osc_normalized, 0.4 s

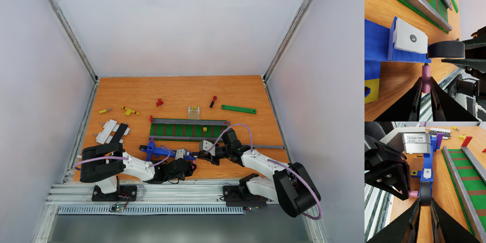R 166 -99 67, 10 80 -59, 99 -10 4, 16. L 118 -62 38, 38 -67 -64, -12 -72 69, 13. Camera -173 -9 944, 52 0 -85, 0 -100 0

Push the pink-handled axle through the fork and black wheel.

[-0.005, 0.009, 0.003, -0.004, 0.000, 0.011, 1.00, 0.004, 0.003, -0.003, 0.000, 0.000, 0.000, 1.00]
